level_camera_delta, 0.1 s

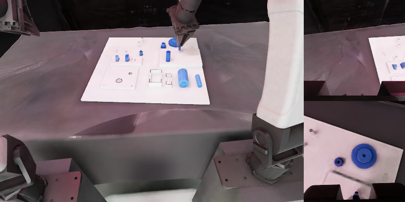R 94 338 595, -15 87 47, 95 0 31, 10. L -333 219 463, 13 59 80, 99 -1 -15, 26. Camera 393, -2 73 68, 100 3 0

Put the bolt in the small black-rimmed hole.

R502462497499500500490 L500500500500500500501
